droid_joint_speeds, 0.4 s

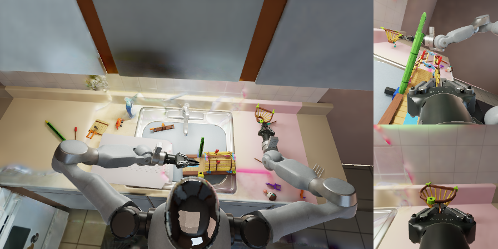R joints -144 -21 70 100 96 24 28, 642 -423 106, 96 -6 -27, -7 -100 0, 5. L joints 143 35 -67 -113 -93 -16 33, 340 -28 126, 1 -97 -24, -92 -10 37, 13. Camera -95 11 1228, 52 3 -85, 6 -100 1

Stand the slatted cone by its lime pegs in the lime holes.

[0.01, 0.01, 0.00, 0.01, 0.00, -0.01, 0.00, 1.00, 0.00, 0.00, 0.00, 0.00, 0.00, 0.00, 0.00, 0.86]
